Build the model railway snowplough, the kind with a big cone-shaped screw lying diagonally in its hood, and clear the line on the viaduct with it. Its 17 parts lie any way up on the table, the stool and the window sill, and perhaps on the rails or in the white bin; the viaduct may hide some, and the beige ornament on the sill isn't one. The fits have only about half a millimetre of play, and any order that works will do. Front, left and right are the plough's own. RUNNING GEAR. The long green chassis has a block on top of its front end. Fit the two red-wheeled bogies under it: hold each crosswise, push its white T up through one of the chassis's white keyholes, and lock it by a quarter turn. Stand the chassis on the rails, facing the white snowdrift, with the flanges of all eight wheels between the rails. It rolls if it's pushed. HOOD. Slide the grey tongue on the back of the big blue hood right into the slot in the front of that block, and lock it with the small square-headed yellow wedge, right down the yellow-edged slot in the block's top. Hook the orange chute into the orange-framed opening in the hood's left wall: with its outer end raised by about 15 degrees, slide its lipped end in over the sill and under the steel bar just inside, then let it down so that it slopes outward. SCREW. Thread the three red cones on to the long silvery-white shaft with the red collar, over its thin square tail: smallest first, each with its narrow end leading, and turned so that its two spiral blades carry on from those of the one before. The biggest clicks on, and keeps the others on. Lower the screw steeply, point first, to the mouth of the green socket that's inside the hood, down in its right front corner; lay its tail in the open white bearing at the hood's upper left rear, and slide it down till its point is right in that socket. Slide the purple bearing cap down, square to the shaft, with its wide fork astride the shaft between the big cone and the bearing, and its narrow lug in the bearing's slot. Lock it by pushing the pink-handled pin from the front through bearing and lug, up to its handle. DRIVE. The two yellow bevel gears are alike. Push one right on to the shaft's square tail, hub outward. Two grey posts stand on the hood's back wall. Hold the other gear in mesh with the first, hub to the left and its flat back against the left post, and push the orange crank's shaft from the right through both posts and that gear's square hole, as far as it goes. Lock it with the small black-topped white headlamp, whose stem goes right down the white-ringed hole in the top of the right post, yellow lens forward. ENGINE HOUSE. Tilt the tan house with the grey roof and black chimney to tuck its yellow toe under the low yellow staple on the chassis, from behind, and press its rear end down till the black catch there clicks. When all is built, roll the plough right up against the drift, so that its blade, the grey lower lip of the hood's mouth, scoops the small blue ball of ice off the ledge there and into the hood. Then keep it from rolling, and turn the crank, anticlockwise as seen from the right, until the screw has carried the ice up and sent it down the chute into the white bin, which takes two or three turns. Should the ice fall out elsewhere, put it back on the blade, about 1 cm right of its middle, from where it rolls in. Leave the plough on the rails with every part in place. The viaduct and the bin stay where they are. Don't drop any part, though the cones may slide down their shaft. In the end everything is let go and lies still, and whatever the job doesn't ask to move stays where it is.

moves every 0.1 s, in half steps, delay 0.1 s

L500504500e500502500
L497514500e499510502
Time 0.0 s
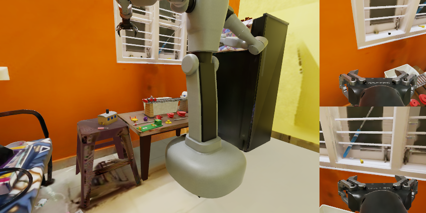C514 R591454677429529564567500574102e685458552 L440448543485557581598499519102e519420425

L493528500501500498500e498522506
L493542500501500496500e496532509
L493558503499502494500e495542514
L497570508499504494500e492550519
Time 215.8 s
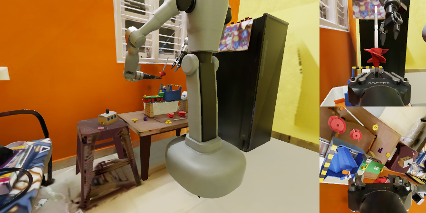C514 R528507599444582487460460417069e645419651 L503522600586513549549498413010e462453501

R524552483501498506500
R520550485502496504500
R516560487505496506500
R527576480505496506500
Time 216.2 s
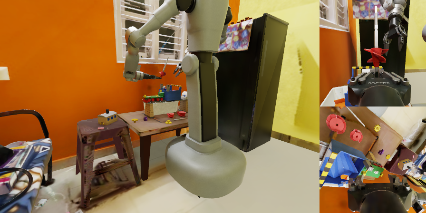C514 R532518596440579487466460415069e650425648 L503522600586513549549498413010e462453501

R519550484
R515552486502496501500
R505560489507494505500
R516578484508494503500
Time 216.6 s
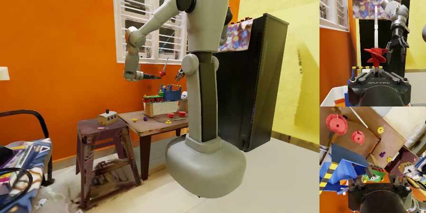C514 R535529593437576488470462412069e650430646 L503522600586513549549498413010e462453501

R510550485
R508552489504498498500
R501562491508496499500
R507578487511494498500
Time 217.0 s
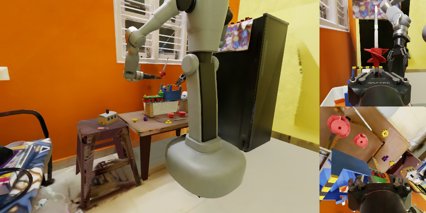C514 R536541591436576490473466410069e647436645 L503522600586513549549498413010e462453501

R505550493506496499500e489532485
R502550494505498496500e486534485
R494562498511498495500
R494574491513496495500
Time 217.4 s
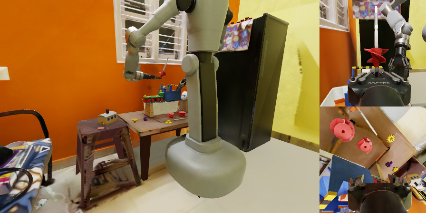C514 R537552590437578493475472407069e643443642 L503522600586513549549498413010e462453501

R497550493508498496500
R499552494506498495500
R492564497511496495500
R493574493512496494500
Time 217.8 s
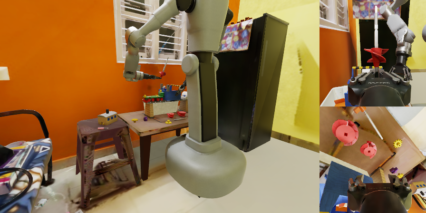C514 R536564588440580497477479405069e636450639 L503522600586513549549498413010e462453501

R498550496509498494500
R495550497509498494500
R492564497512496494500
R493572493512494494500
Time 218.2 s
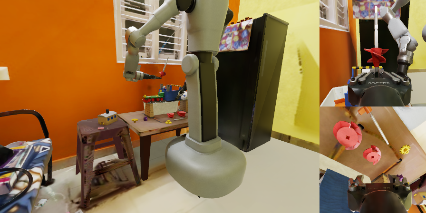C514 R534576588443582502478487403069e629457635 L503522600586513549549498413010e462453501

R497552498509496494500e482532470
R498542499508498496500e487528474
R496540499507500497500
R494536498507500497500
